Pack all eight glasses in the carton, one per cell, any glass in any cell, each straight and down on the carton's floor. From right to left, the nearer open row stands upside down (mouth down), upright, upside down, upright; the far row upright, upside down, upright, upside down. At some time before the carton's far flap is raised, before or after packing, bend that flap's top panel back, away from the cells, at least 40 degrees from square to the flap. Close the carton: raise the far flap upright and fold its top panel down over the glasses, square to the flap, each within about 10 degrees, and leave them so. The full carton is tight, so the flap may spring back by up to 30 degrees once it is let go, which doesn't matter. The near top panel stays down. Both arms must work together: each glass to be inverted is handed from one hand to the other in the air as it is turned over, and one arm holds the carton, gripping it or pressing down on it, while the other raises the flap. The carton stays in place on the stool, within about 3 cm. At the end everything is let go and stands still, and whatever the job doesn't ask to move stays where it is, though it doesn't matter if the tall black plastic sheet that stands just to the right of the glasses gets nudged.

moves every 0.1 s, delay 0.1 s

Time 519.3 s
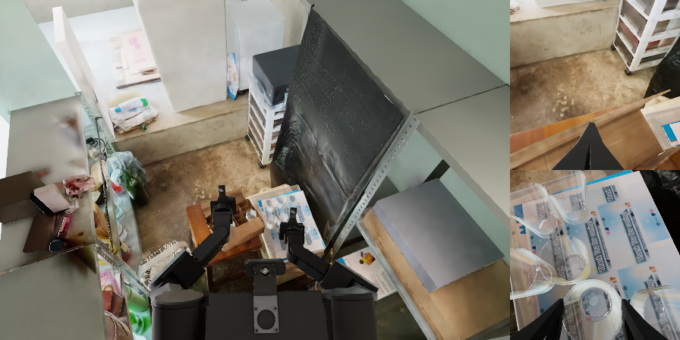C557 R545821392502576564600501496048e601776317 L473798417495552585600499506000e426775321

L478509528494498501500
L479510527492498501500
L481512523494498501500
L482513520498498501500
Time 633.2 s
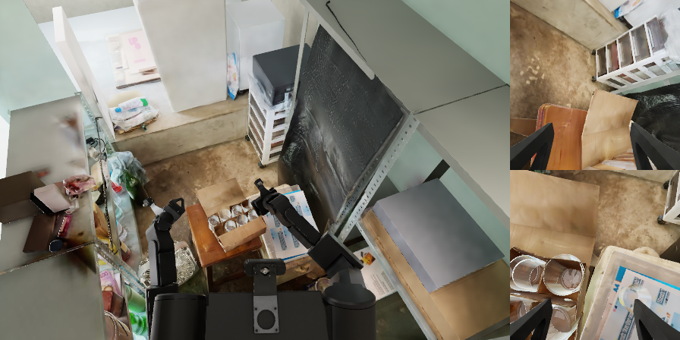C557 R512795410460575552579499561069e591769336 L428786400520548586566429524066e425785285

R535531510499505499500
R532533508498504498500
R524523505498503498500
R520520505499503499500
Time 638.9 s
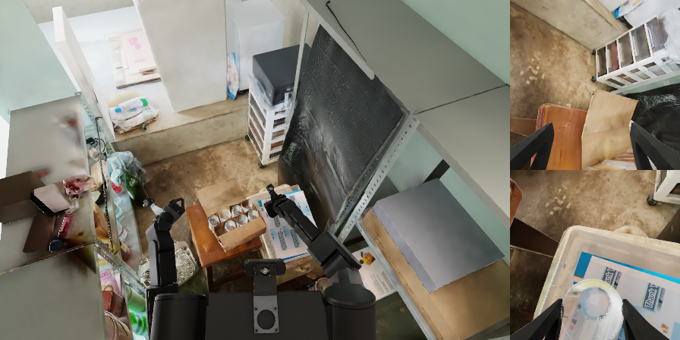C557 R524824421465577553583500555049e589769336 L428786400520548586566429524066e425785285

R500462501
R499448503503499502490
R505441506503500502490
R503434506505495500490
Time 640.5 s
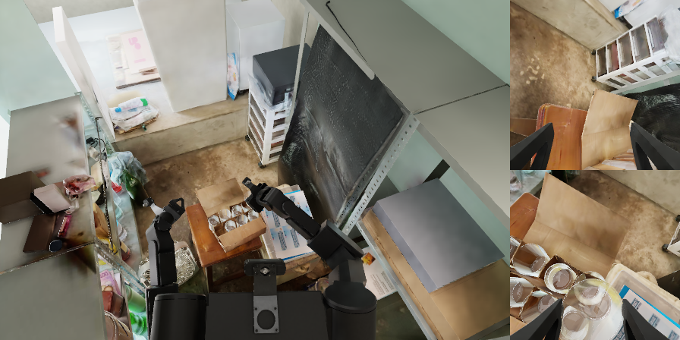C557 R500782406452574546559488580049e589762344 L428786400520548586566429524066e425785285

R472498478501494499490
R461497472502491500490
R470496478502493501490
R473498479501493500490
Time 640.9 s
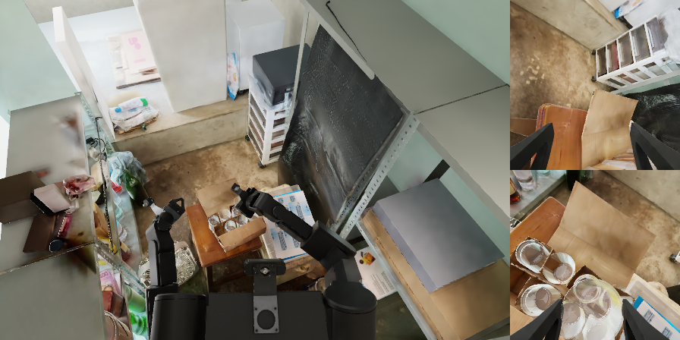C557 R490781399450574544553486584049e583763345 L428786400520548586566429524066e425785285

R473500478501493499490
R464498474502492500490
R471496479501493501490
R478499481501495501490
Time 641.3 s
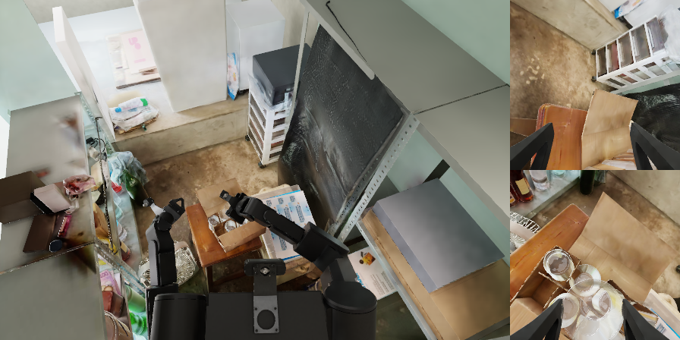C557 R480781393447574542546483587049e577764346 L428786400520548586566429524066e425785285

R483501483501496500490
R480502480501495500490
R480501481500495501490
R487501485499497501490
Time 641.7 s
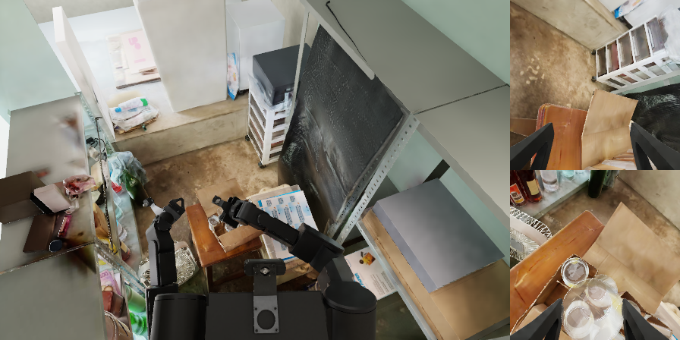C557 R474781389446574540541481589049e573765347 L428786400520548586566429524066e425785285

R492505488
R494507488
R495509487
R495509487
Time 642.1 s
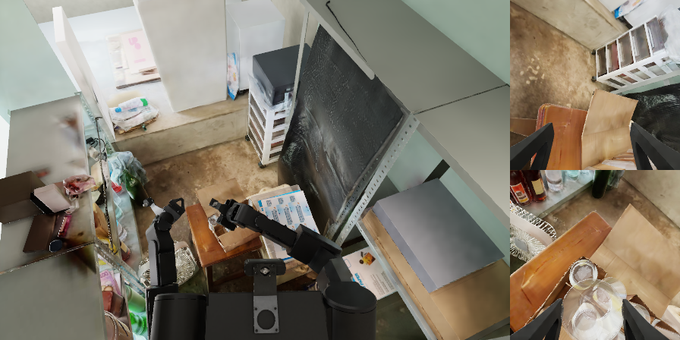C557 R472783386446574539540482590049e572765346 L428786400520548586566429524066e425785285

R494507487
R494507487
R494504489
R495502491
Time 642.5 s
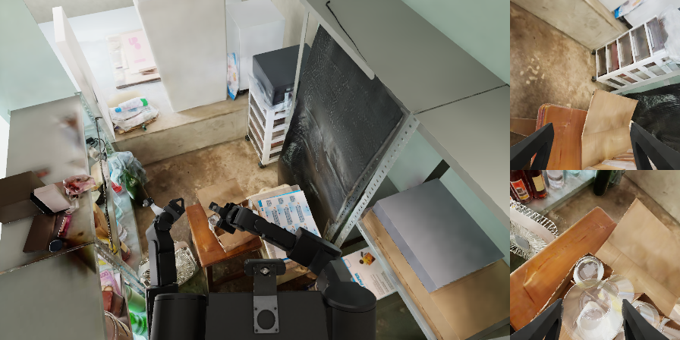C557 R472785385447575539540482590049e572767345 L428786400520548586566429524066e425785285

R496500493
R496500493
R496500493
R497499496
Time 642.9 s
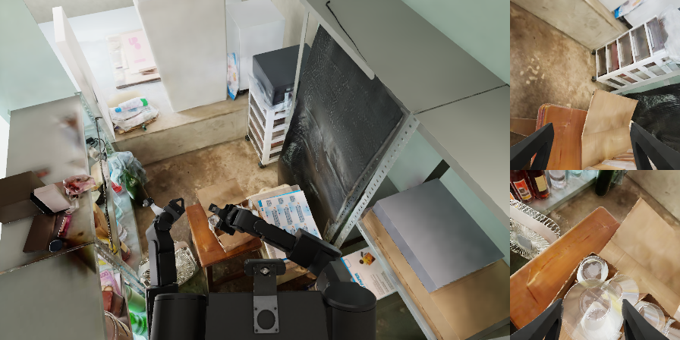C557 R471786383446575539540482590049e571768344 L428786400520548586566429524066e425785285

R499499498
hold
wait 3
R499505497
R498508495499502500490
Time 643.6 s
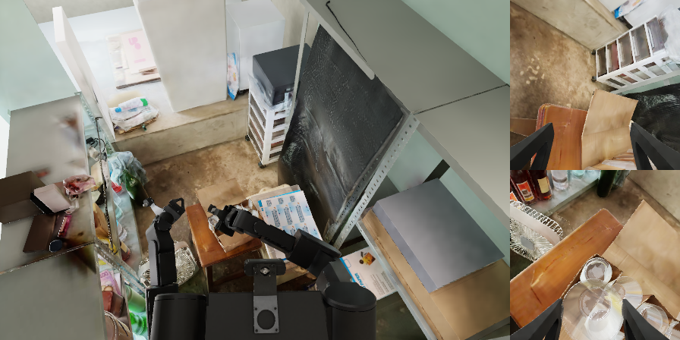C557 R471786382445574539539482590049e571768343 L428786400520548586566429524066e425785285

R497509494
R496507493
R497505496
R497506495
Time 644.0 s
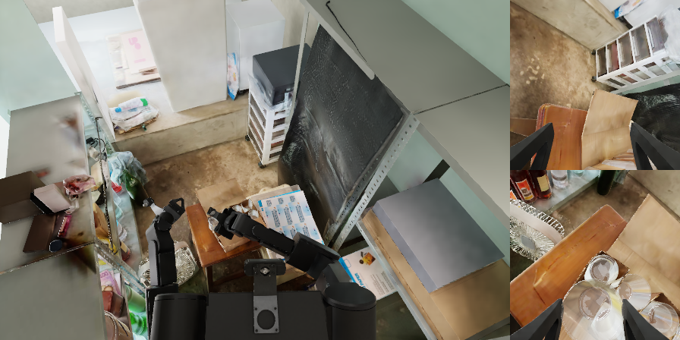C557 R470788380446575539541483590049e570770342 L428786400520548586566429524066e425785285

R498507495
R498507494499501500490
R498505497
R498502497
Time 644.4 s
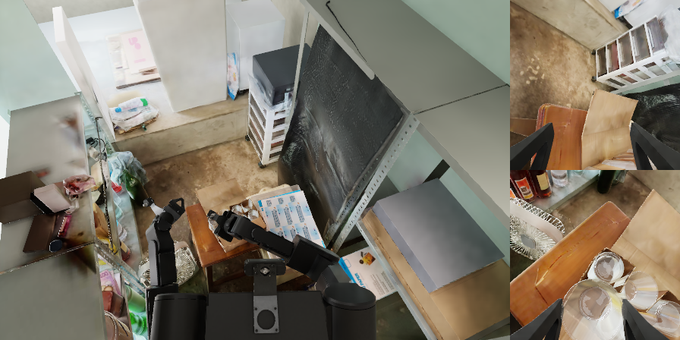C557 R470791379446575539542483589049e570771340 L428786400520548586566429524066e425785285

hold
hold
hold
R498501499500501500490
R497502498499502501490
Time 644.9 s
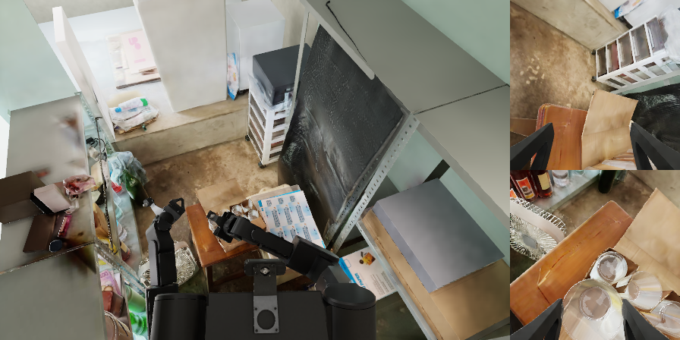C557 R470791379446575539542484589049e570772340 L428786400520548586566429524066e425785285

R496504495499502501490
R497505495499503500490
R498503497
R497500498
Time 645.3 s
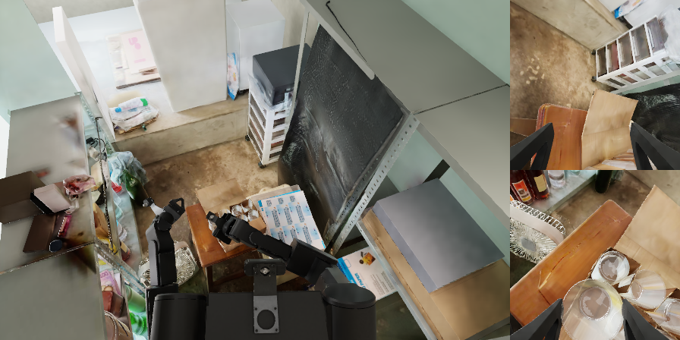C557 R469792378447574541546484588049e569773338 L428786400520548586566429524066e425785285

hold
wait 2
R500503502499501501490
R500507503498502501490
R502512503496504501490
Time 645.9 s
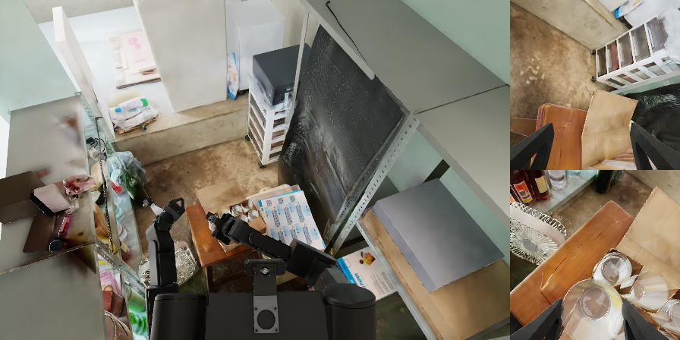C557 R468792377447574541546485587049e568773338 L428786400520548586566429524066e425785285

R502515503496506502490
R502515502495506502490
R501514502495504501490
R500511503496504501490
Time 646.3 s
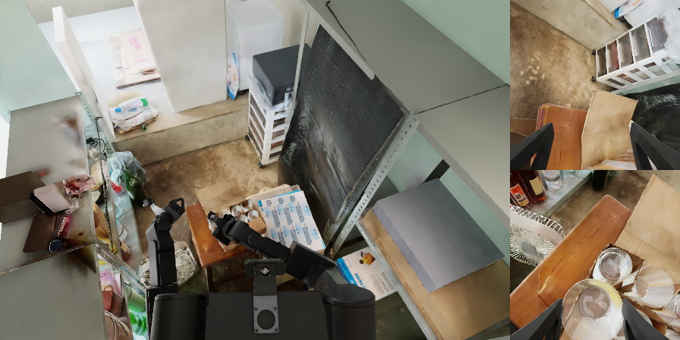C557 R469795378448575541552489585049e567775336 L428786400520548586566429524066e425785285

R501511504496505501490
R501511502496505501490
R502511501496504501490
R502511501496505502490
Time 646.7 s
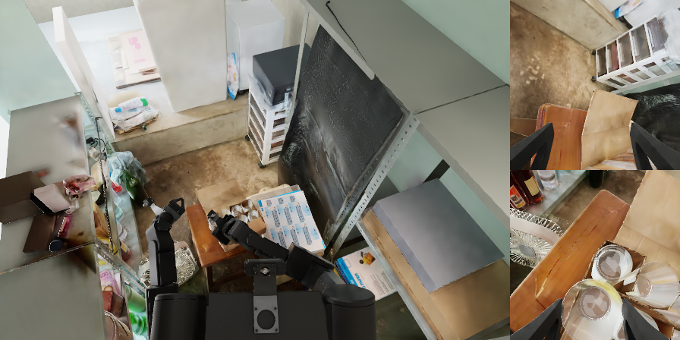C557 R469798379449575542556492582049e566776334 L428786400520548586566429524066e425785285

R502511501497506501490
R501511500496506501490
R500511500496505501490
R500510500496504501490e498501499
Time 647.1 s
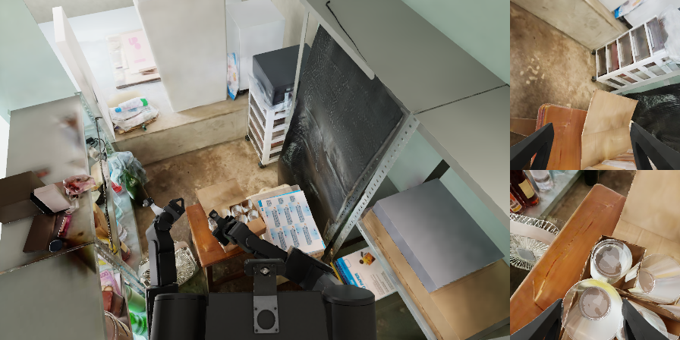C557 R469801380451576542562496578049e565777332 L428786400520548586566429524066e425785285

R501508499498502500490e500499501
R501505499
R501504500
R502504500
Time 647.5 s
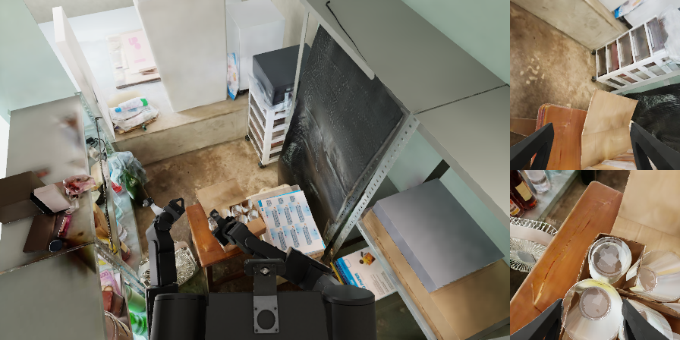C557 R469802380451576543565498576049e564778332 L428786400520548586566429524066e425785285

R501504501
R502504500
R502504500
R502502500
R501502500
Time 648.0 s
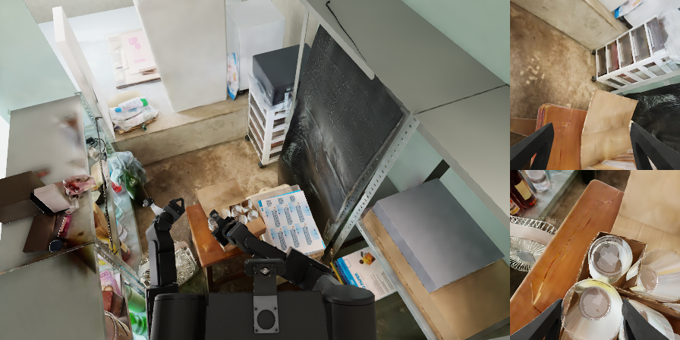C557 R469803380452576543565498576049e564778332 L428786400520548586566429524066e425785285

hold
hold
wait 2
R500500500499500500514
R500500499499500500514
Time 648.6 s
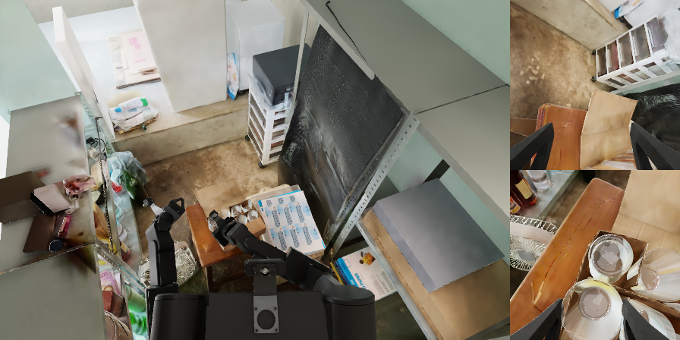C557 R469803379451577542564499577050e564778332 L428786400520548586566429524066e425785285

R501499501500500500512
R502498504
R502498503
R502498503
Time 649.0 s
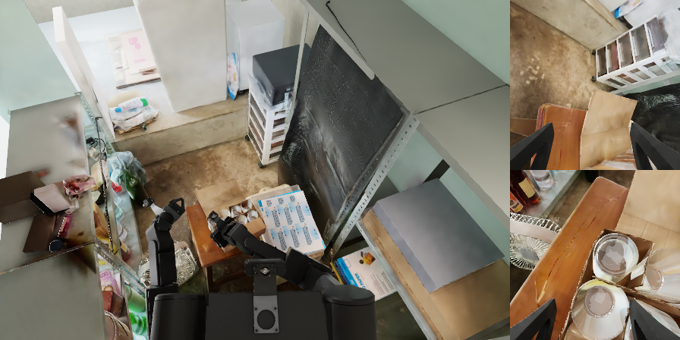C557 R468803379451577541563499577062e564778332 L428786400520548586566429524066e425785286

R501498503
R501498502
R501498502
R506486503501501501460 L508507505501505505532
R511473502501502501460 L517513510502509510532
R523476504501503501460 L521520512500510512520
R535486508502504501472 L516517513500509512500
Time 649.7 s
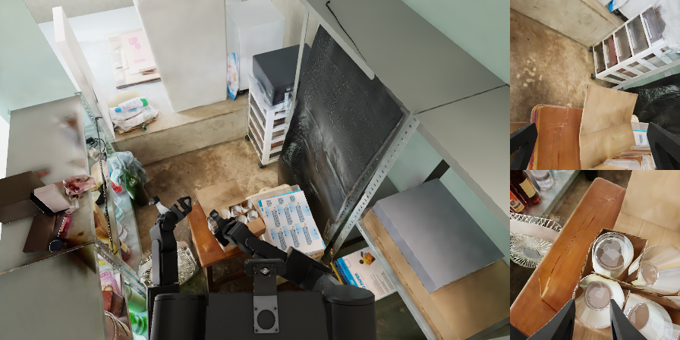C557 R470799378451577541564500577020e566778332 L434789402524547585573433517096e424785286

R541498509501506499489 L510512512501508510500
R540502504500506500500 L510512511501508510500
R536500501500505501500 L511515511501508511500
R536504498499504501500 L512513511500508510500
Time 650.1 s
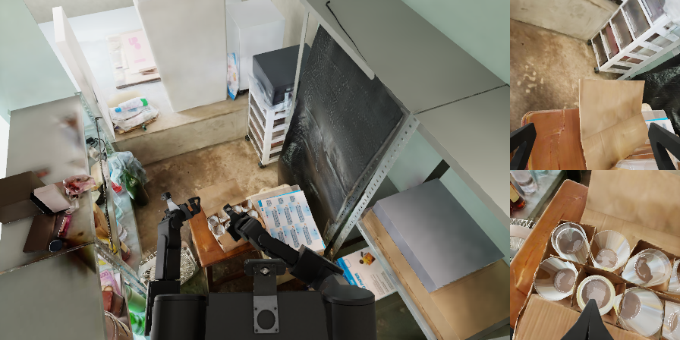C557 R484796383455576546570498572000e575777331 L440794407527549583583444506097e422783290

R536505498499504500500 L511513511500507510500
R533503499499504500500 L508510510501507509500
R528502498499504501500 L507510509500506508500
R524503498499503500500 L503509508500504507500
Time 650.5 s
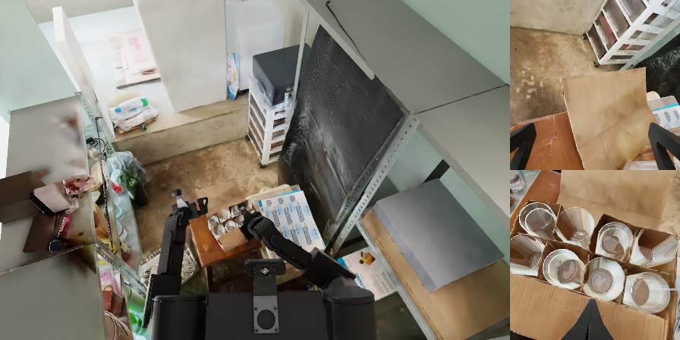C557 R496796384457576549574498568000e585777328 L446799410530551580589454496097e420782295

R516504496 L501505506500503504500
R513504496499502500500 L501505505500503505500
R513504496 L501505505501503506500
R513504496 L502505506501503506500
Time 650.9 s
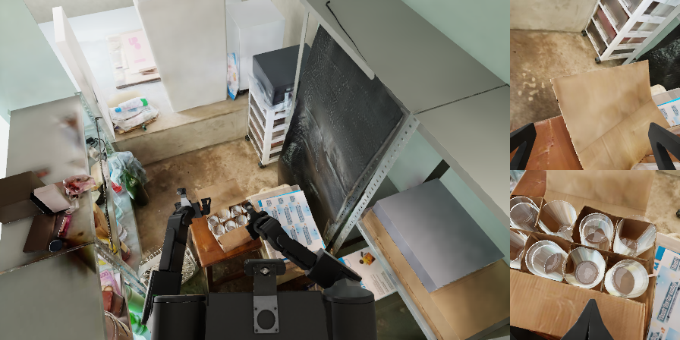C557 R501796385459576550575498566000e589776326 L449801412531553579591459491097e420781298

R514504497499501500500 L502505505500503505500
R512503497 L501504505500503504500
R511504495498501500500 L500504506501503505500
R511504496498502500500 L499504506501503505500
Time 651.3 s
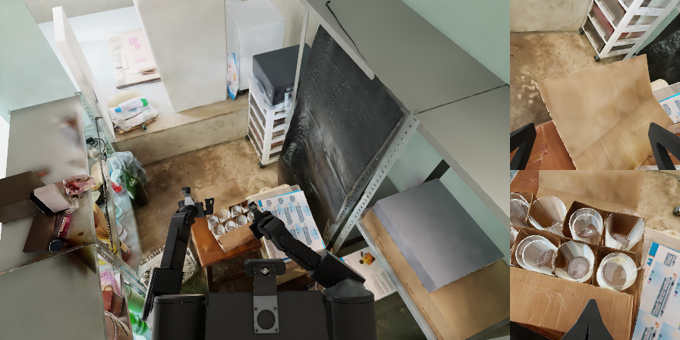C557 R505796385459576551576498564000e592776325 L451803413532553578592464487097e420780300

R509503496 L498504504500502504500
R506504495 L496502503
R505505495 L495500502
R503504495 L494499502
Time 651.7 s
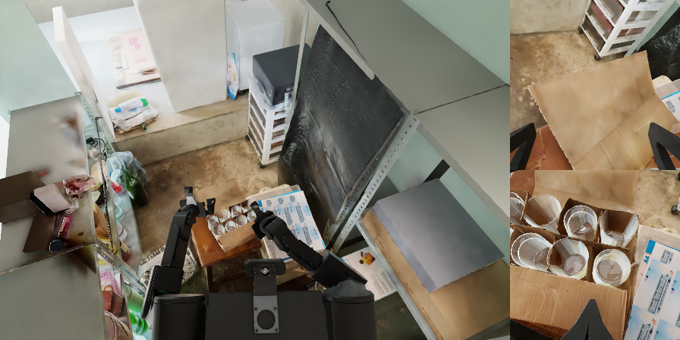C557 R507796386459576551577499564000e593776324 L453804414532554578593466485097e419780301

R503504495 L494499502
R503504496 L495499502
R503504496 L496499502
R503504497
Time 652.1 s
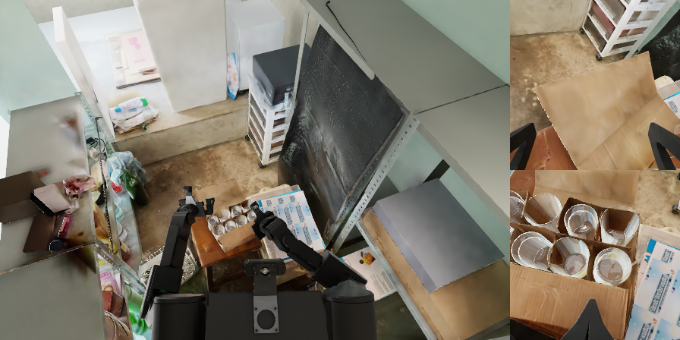C557 R507796385459576550577499564000e593776324 L451803415532554578593468485097e419779301

R503502498
hold
hold
hold
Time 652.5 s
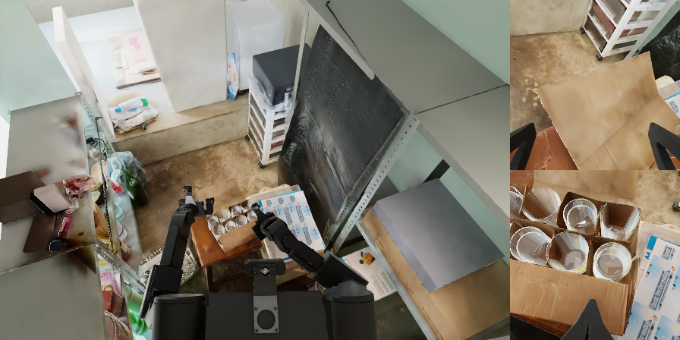C557 R508797384460577550577499564000e594776323 L451804415532554578593468485097e419779302

hold
R502509500 L499508508
R504517500 L498514514
R505518500 L498515513
R506518500 L503513510
R503514501 L508512509
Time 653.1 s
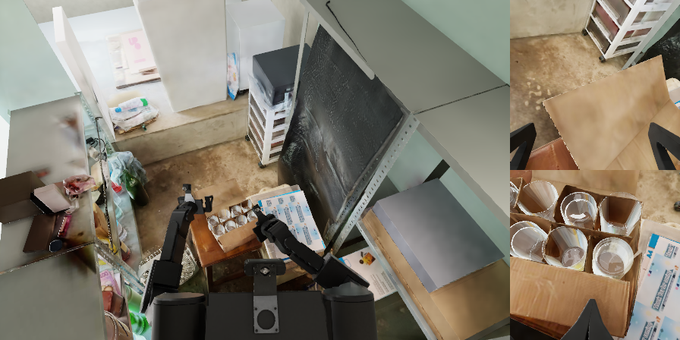C557 R508800384459576550577500564000e595777321 L449807419531554578594469485097e419778306

R503514500 L510510509
R502513500 L512506506
R502511500 L515505504
R501510500 L515504504
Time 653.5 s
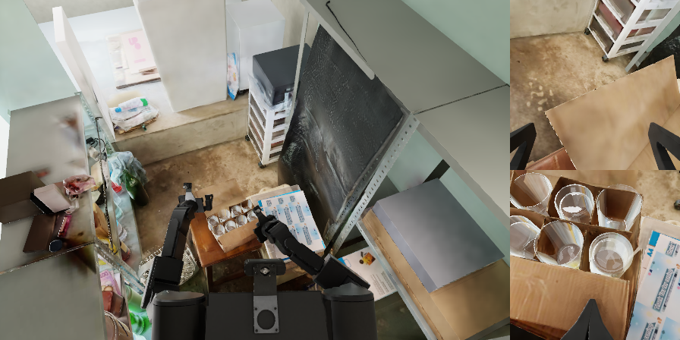C557 R509803385459576551577500563000e595777321 L449810422530555578594470485097e419777309

R501510499 L516502505
R500510499 L518502504
R501512499 L517502504
R501512499 L515502503
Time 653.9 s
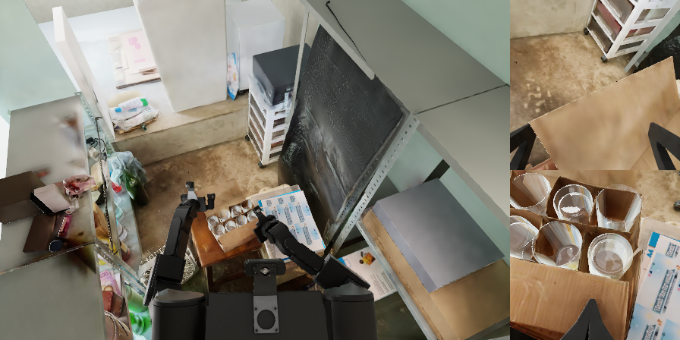C557 R509803385458575551577500563000e595777320 L451810424530555578594470485097e421777310

R502512498 L512501502
R502511498 L510501501
R502511498 L510501500
R502511498 L510501500
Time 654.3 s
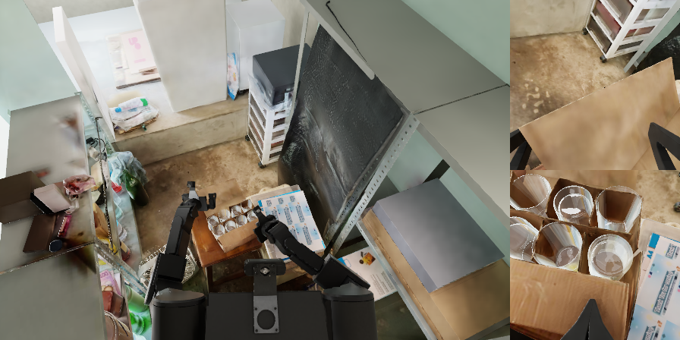C557 R509804385458575551577500564000e595777320 L452811425530555578594470485097e422777311

R502511498 L508500500
R502511498 L504500500
R502511498
R502511499
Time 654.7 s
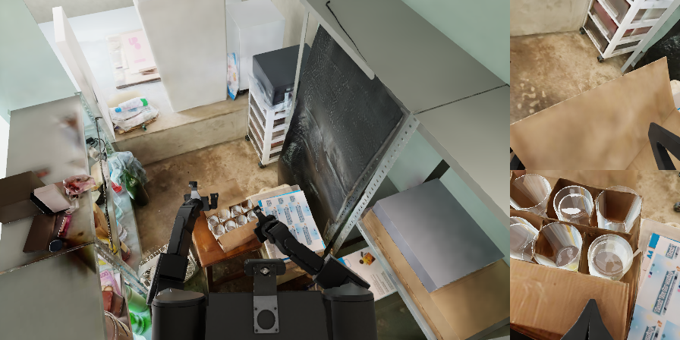C557 R509804385458575551577500564000e595777320 L454811425531555578594468484097e423778311

R502511498
R502511499
R502511499
R502511498
R502511499
R502511498 L502491495
R502511498 L505482491
R502511499 L508472488
R502511499 L508474485
R502511498 L509473481
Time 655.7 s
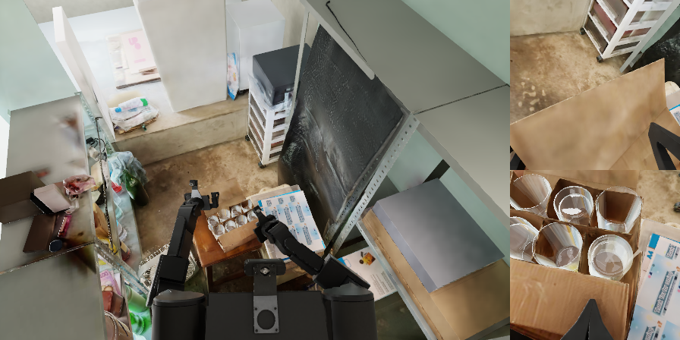C557 R508803385458574552577500564000e595777320 L456805422530556577594468486098e423779309

R502510498 L511471478
R502510498 L513471474
R502510498 L514472473
R502510498 L516475471
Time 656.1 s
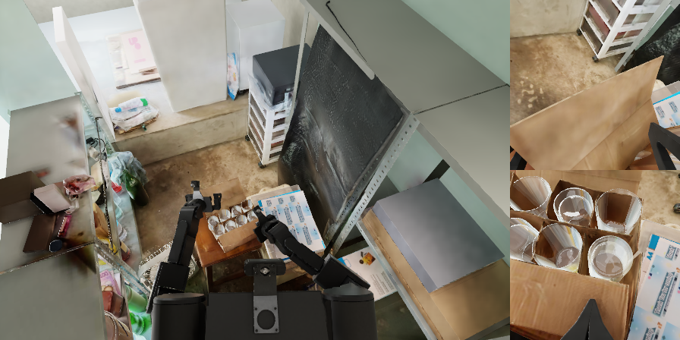C557 R508804385458574552577500564000e595777320 L460795415530556577594469486098e423781304

R502510498 L518477470
R502510498 L519482468
R502510498 L519486467
R502510498 L520491466
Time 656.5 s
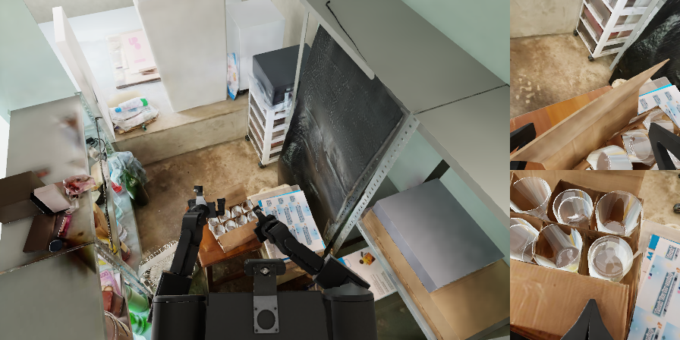C557 R508804385458574552577500564000e595777320 L465788405529555578594469486098e425783297

R502510498 L522494466
R502510498 L523499467
R502510498 L523503468
R502510498 L524509471
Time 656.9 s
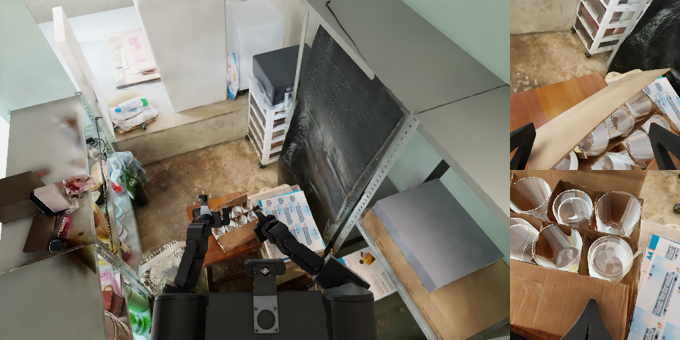C557 R508804385458574552577499564000e595777320 L470787395529555578594470487098e428786290

R502510498 L524513474
R502510498 L523515477
R502510498 L521515478
R502510498 L518509484
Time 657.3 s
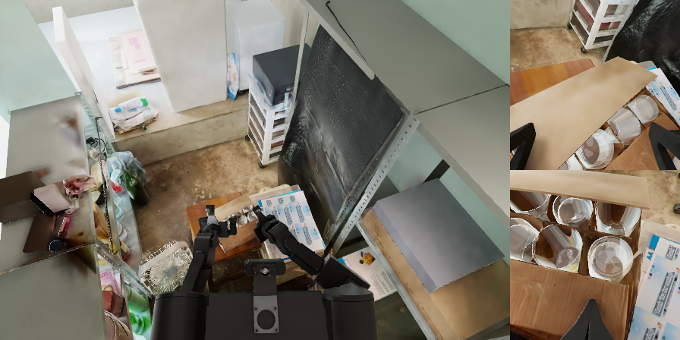C557 R508804386458574552577499564000e595777320 L478791387530554579594469486098e431788283

R502510498 L511508486
R502510498 L508507487
R502510498 L508508486
R502510498 L509509486
